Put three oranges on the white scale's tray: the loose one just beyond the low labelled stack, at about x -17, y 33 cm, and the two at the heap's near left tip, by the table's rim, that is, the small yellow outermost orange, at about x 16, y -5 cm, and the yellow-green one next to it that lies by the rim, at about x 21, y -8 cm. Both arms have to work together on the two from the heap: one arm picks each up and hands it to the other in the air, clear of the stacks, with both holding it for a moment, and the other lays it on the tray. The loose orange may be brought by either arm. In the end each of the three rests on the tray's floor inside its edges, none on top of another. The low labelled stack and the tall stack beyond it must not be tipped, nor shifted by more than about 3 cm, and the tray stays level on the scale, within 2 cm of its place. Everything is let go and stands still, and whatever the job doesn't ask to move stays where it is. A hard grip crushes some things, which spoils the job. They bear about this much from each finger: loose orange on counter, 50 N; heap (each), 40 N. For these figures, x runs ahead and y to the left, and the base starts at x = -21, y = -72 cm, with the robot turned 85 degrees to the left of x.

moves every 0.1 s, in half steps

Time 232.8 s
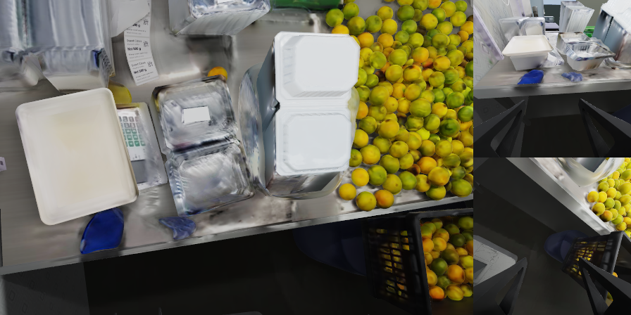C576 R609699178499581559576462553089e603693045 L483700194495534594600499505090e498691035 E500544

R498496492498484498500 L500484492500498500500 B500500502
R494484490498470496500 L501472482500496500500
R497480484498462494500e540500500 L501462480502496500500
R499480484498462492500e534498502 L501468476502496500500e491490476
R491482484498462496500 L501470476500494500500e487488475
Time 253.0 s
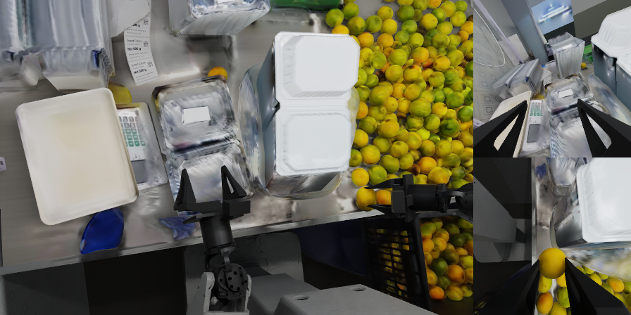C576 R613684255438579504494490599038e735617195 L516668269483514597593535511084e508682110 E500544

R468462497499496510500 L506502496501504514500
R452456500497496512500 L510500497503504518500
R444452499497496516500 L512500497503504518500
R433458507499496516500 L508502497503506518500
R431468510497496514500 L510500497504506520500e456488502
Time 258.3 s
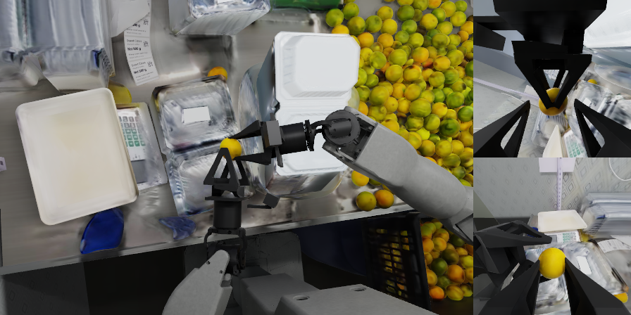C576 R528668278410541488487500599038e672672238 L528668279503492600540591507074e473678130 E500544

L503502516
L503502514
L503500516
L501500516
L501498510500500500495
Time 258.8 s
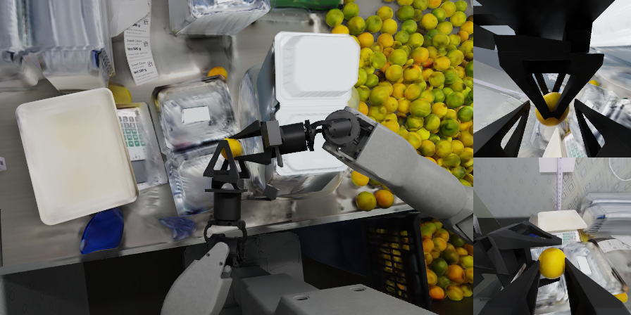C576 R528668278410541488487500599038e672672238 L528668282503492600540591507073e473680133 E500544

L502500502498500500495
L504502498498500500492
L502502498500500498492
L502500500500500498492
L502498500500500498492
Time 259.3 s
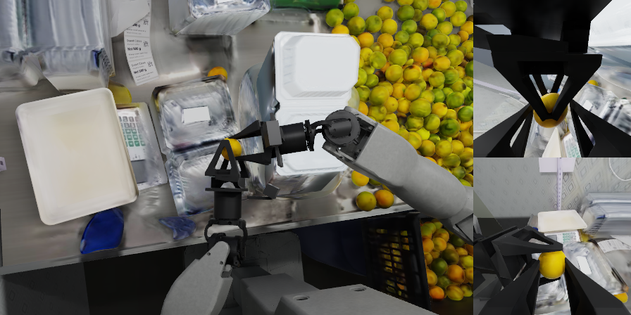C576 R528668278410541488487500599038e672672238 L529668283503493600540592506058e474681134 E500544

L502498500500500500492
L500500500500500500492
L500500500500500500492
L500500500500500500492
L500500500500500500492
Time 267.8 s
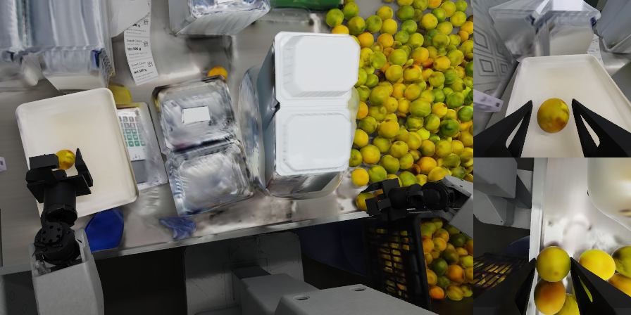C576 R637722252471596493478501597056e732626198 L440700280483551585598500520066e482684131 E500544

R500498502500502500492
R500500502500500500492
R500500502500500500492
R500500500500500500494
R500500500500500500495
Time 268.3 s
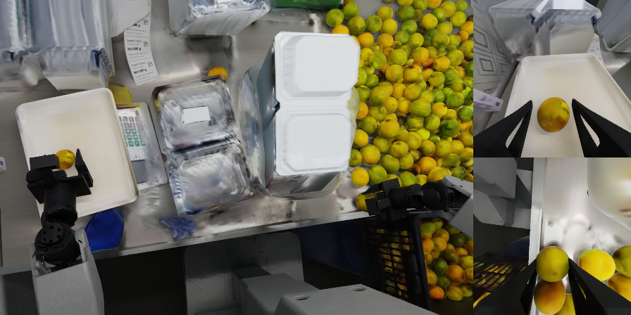C576 R637722252472596493478501598048e733625197 L440700280483551584598500520066e482683130 E500544

R500500500500500500495
R500500500500500500495
R506458502500500502506 L511464491
R512416505 L519428484
R502404502500502506500 L535426485504504506500
R489414511503502510500 L535444489507504513500e490482471
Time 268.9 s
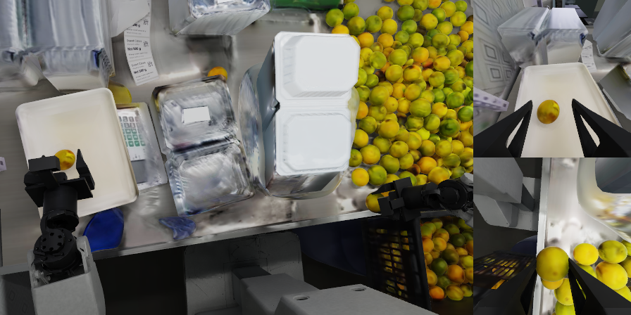C576 R637709252468595492479501598048e735619196 L443689278482549585598503519066e481682128 E500544

R482438505503502510500 L535472489503504510500e486478469
R470444502503502514500 L541482487501506512500
R458442499501502516500 L539472491505508516500
R460442501501502516500 L543470493507508517500
R455440506505502516500 L547482492507508517500
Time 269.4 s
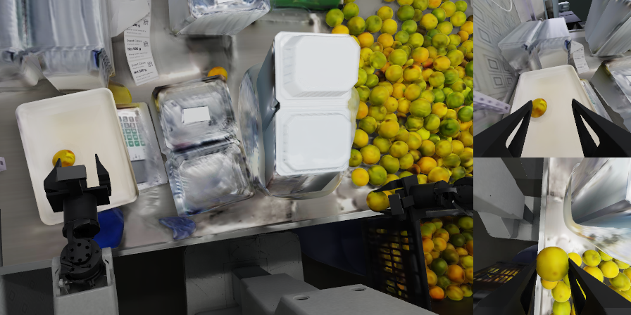C576 R628697252457590493481499598048e736614196 L452685275481544588598512515066e481679122 E500544

R454442502503502518500 L549488492507508519500
R448440500503502518500 L551488492507508519500
R446442502503502518500 L553486492507508519500
R444446503503502518500 L553486492508510521500
R444450503501502518500 L551488492509510519500
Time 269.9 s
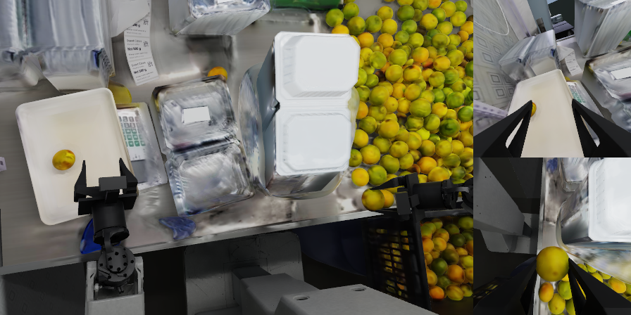C576 R617683253444583495484495599048e736614197 L465682274480535592595528511066e481675116 E500544

R435456507501502518500 L551488492506508521505
R431460510501500518500 L553486492506508521505
R433464511501500516500 L553486494507510519500
R431472514499500516500 L549486494509508519500e505494488
R428478520499500514500 L551488494508508521500e507496489
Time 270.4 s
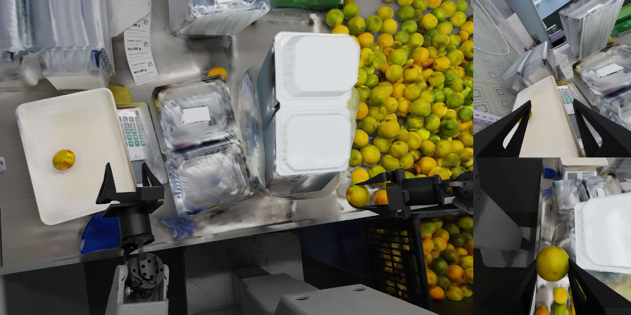C576 R600674255433574495486494599048e731625205 L478679272481525595589546506071e480672112 E500544

R424480520499500514500 L553486494507508519500
R426484524499500514500 L549488492507508519500
R424488522497500514500 L549488492509508519500
R422492526497500514500 L551488494509510519500
R420490524497498514500 L551488494507510519500
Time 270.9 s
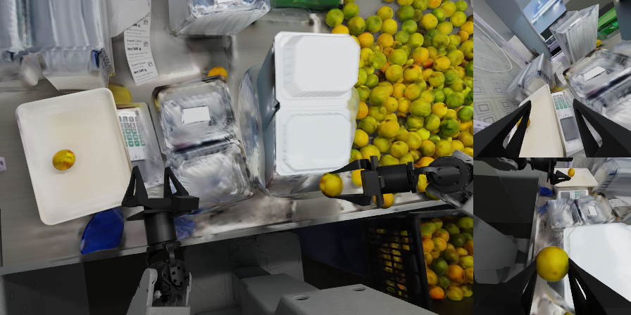C576 R582671261425566494487495599048e720642215 L491677270484516597581559504071e479670110 E500544

R420490524497498514500 L549484494506508521500e496498500
R422488526497500512500 L551484494508508521500e496498502
R422490526497500512500 L551486494509508519500
R422490524497498514500 L550488496507508519500
R422490524497498514500 L548484496508508521500
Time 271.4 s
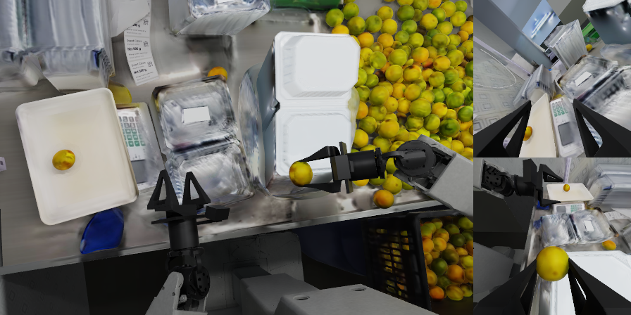C576 R565670267419558491487497599048e705656225 L504676268489508599569572502071e477669110 E500544

R422488524499500512500 L548484496508508521505
R422488526499500512500 L546484498508508521505
R422490524497500512500 L546482498508508521500
R422490524497500512500 L548482498509508519500
R422490524497500514500 L548482498509508519500
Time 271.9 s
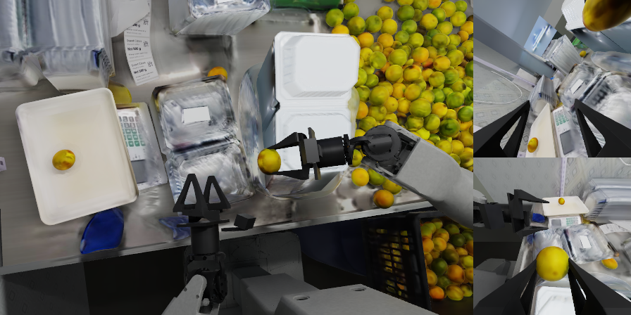C576 R547669273414550490488498599048e690665233 L516673266495500600556583503075e474668112 E500544

R428490520497498512500 L542482499509506519500
R451492516499500508500e462508525 L526486502505504512500
R461490513499500508500e470502522 L522488502505504510500
R465490515500500506500 L522488500505504510500
R467492515500500506500 L524490500505504510500e482500519
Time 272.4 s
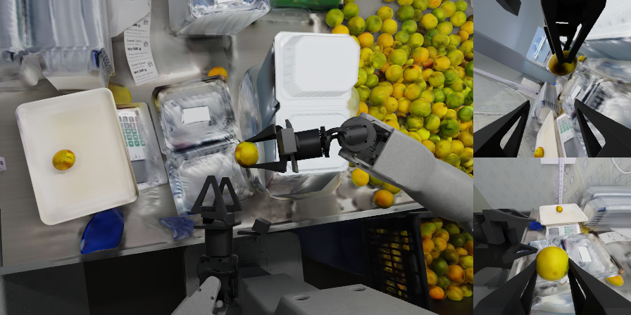C576 R536669276411545489488500599048e680668237 L524672265499496600547588504075e471669115 E500544

R467492507500498506500 L514490501503502508500e482500519
R475494506 L512490503504502506500
R479494506 L510492503504502506500
R481492507500500504500 L512494501
R484496505 L508492503502502504500
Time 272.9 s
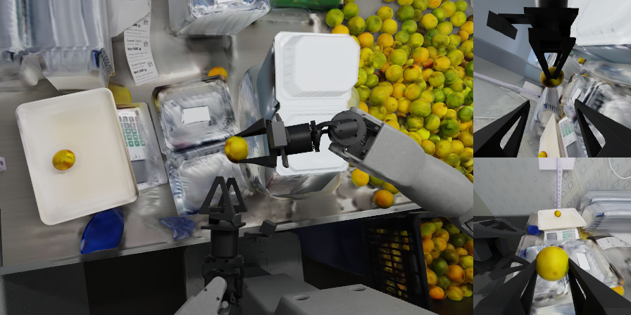C576 R530667278410543489487500599048e675669240 L527671264502494600543590505075e470669117 E500544

R484498503 L508492503502502504500
R484496505500500504500 L508494503504500506500
R490496503 L506496502
R496498502 L500496502
L498496504
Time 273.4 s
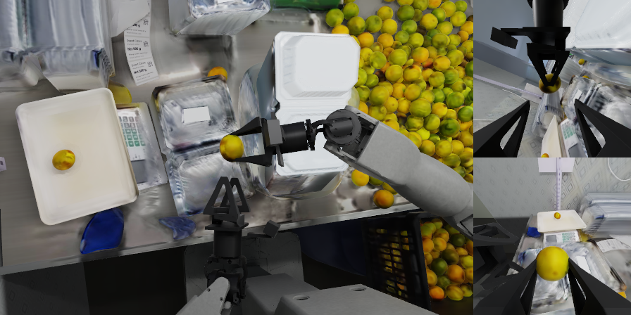C576 R528667279410541488487500599048e673670240 L529670264503493600541591506075e469669118 E500544

L498496504
L498496502
hold
hold
L502496528
L504492552
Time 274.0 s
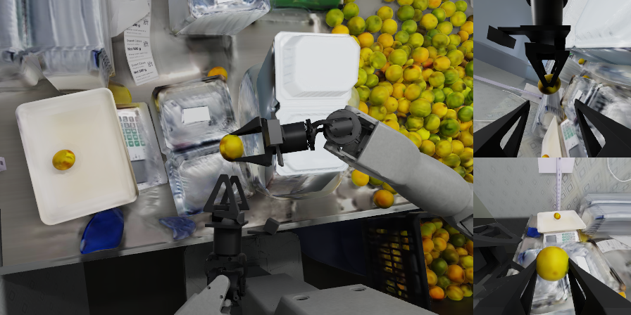C576 R528667279409541489487500599048e673670240 L529670267503493600540591505075e469671120 E500544

L503482562
L501484538
L502492528
L502502526
L504502528
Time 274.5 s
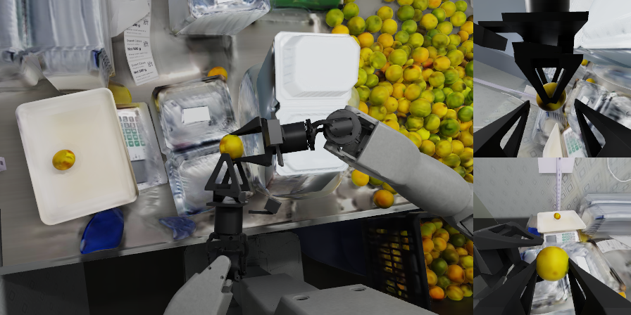C576 R528667279409541489487500599048e673670240 L529668276503492600540592506075e471677129 E500544

L500492526
L502496520
L503502516
L503500516
L501498516
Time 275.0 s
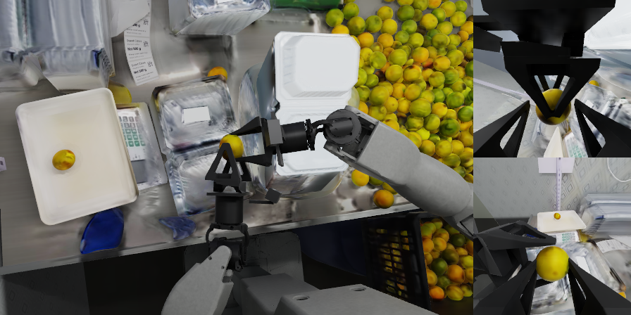C576 R528667279409541489487500599048e673670240 L529667281502492600540592507075e472679134 E500544

L501498516
L501502510498500498495
L502502504498500498495
L502502500500500500492
L502502500500500500492
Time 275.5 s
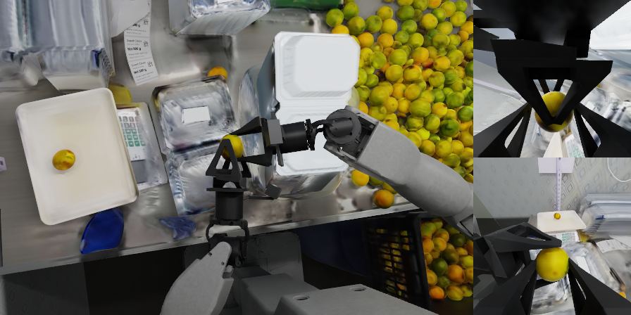C576 R528667279409541489487500599048e673670240 L529667282502492600540591506066e472680135 E500544

L502502500500500500492
L500500500500500500492
L500500500500500500492
L500500500500500500492
L500500500500500500492
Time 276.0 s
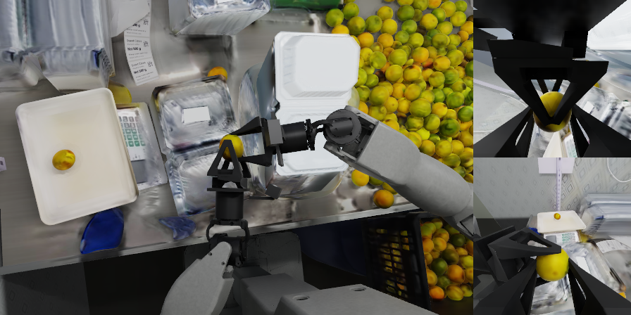C576 R528667279409540488487500599048e673670240 L529667282502492600540591506051e472680135 E500544

L500500500500500500492
L500500500500500500495
hold
hold
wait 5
R500500500500500500520
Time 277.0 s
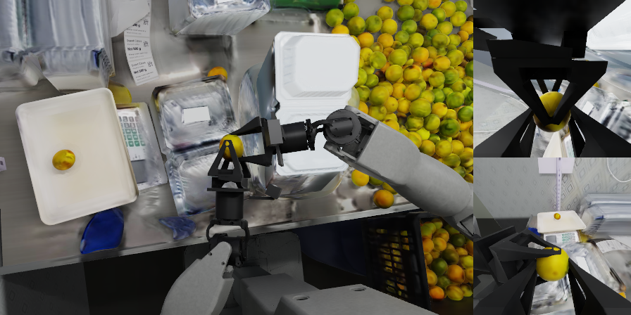C576 R528667279409540489487500599050e673670240 L529667282502493600540591506045e472680135 E500544

R500500500500500500520
R500500500500500500514
hold
hold
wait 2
R512494501 L470502496498500496495
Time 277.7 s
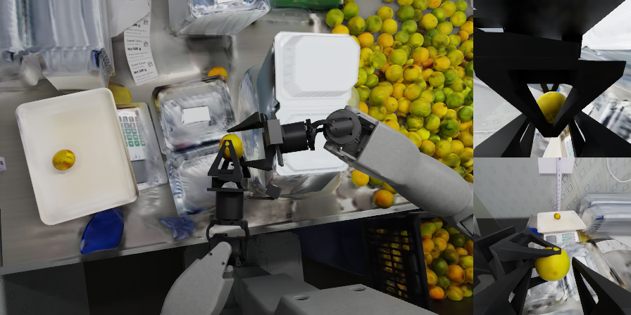C576 R528667279409540489487500599066e673670240 L529667283503493600541591506045e472680134 E500544

R524488502 L441506491497498490495
R528490504 L435510489497496492495
R536488503 L443522481491496485506
R540490497 L441522481488494475500
R547488492 L433522481484490469500
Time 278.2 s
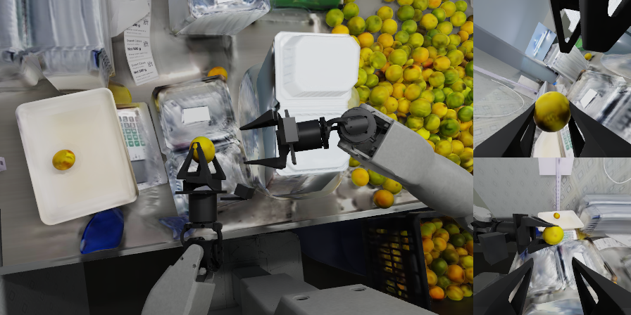C576 R534664279409541489488499599066e678668239 L515669281498498600552585503044e470676128 E500544

R549492492 L439524481485490467500
R547496488 L445524480485490465500
R545496486 L443524481485490465500
R545494488 L443522481485490465500
R547494490 L443522481485490465500
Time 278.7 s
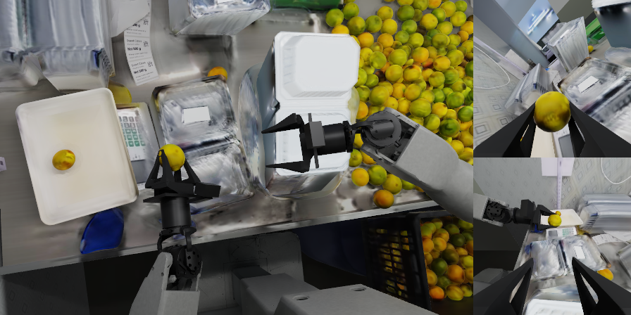C576 R546661277409541489488499599066e689664235 L497675278490515598578563499044e478675119 E500544

R547494488 L443522481485488465500
R547496484 L443522481485488465500
R547498484 L443522483485488465500
R547498484 L441520483485488465500
R547498484 L441522485485488465500
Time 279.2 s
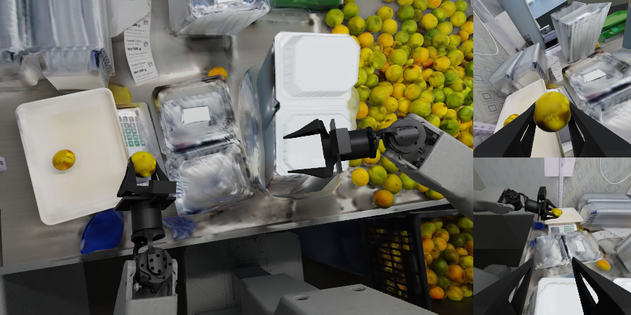C576 R556660274409541489488499599066e699660229 L483680274488531594593536501044e485677115 E500544

R547496484 L439524485485488465500e540520501
R547496484 L439526485485488465500e537522509
R547496484 L441524487487488465500
R548498482 L446530494488490471500
R548498482 L448540498490492475500
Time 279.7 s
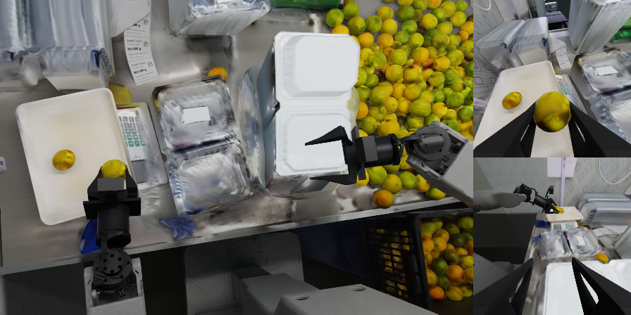C576 R567658271409541489488499599066e709654222 L468687271490546588599508507044e492681117 E500544

R548498482 L456552502493494481500
R547498484 L460556503495496486500
R545498484 L474554504496498494500e488498505
R546498482 L479548506e486496501
R529500488 L490528503500500500529
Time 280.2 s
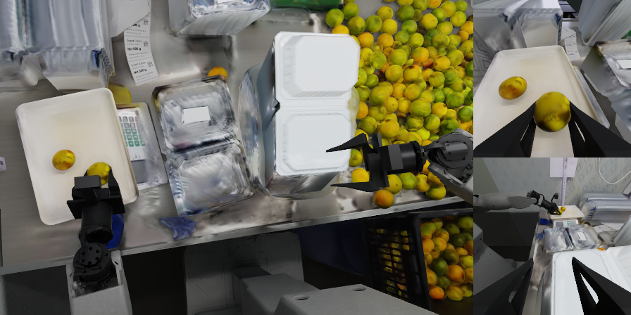C576 R577657268409540489488499599066e717647216 L460699271490550586599500511044e492682119 E500544

R515502493 L500508502500502500529
L502496502502502500519
hold
hold
hold
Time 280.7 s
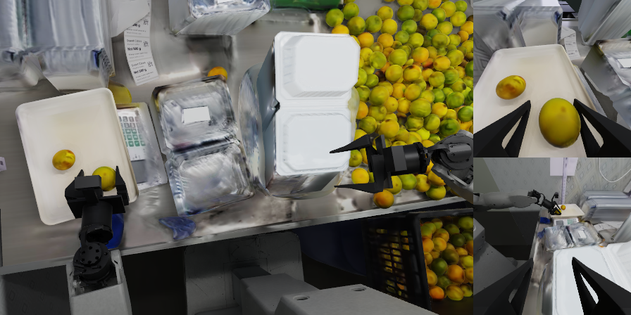C576 R579657267410541489488499599066e719645214 L460701271491550586599500511072e491682119 E500544

hold
L504470504502506500500
L507446509502508500500
L507438509502510502500
L500460506502506502500
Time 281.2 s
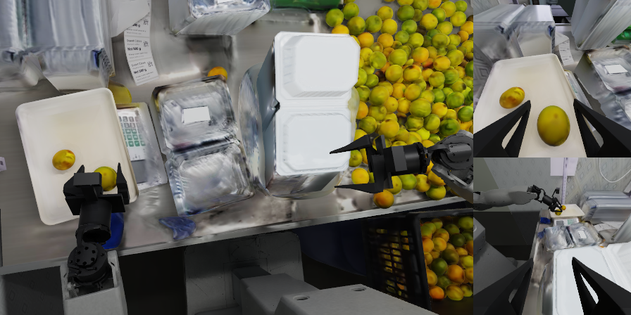C576 R579657267410541489488499599066e719645214 L462693272496549587600500505072e488681120 E500544

L504472506502504500500
L504472504502504500500
L504470504e472486500
L500472504502504500500e468484499
L500480504
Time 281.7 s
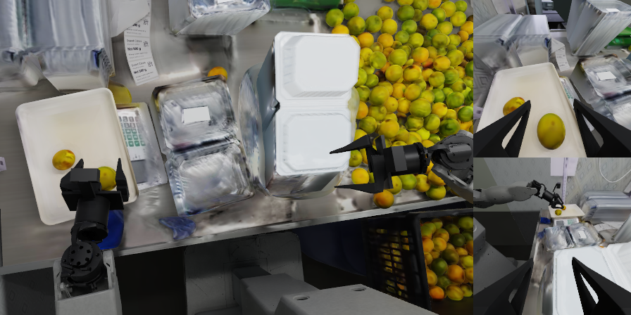C576 R579657267410541489488499599066e719645214 L463685275499547588600499501072e482679121 E500544

L500486500
L502488500500502500500
L502484500e478486498
L498484502500502500500e474484496
L500490500
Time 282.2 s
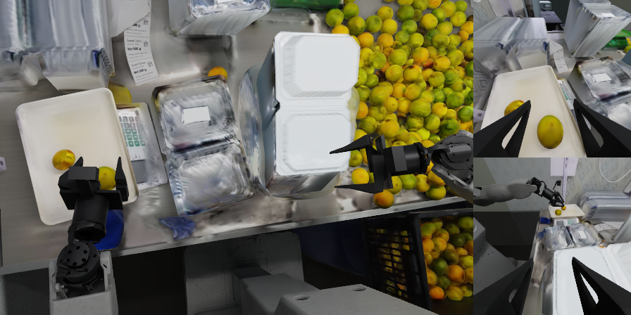C576 R579657267410541489488499599066e719645214 L464682275501547588600498500072e479677121 E500544

L498496500
hold
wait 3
L508500527500508502500
L516498555498514502500
L518492576498518502500
